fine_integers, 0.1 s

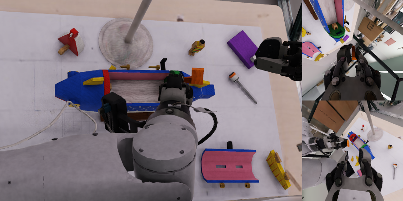R 368 -164 340, 26 84 -48, 69 -51 -52, 32. L 346 -31 266, 69 -36 -63, 71 19 67, 8. Camera 147 199 852, 26 -28 -92, -8 -96 27
36770,-16403,34005,-20480,-6841,-7449,3220,34561,-3065,26590,15704,16401,3039,834

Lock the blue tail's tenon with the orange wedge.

36768,-16405,34001,-20489,-6826,-7440,3200,35773,-5064,27619,16198,15257,3208,0
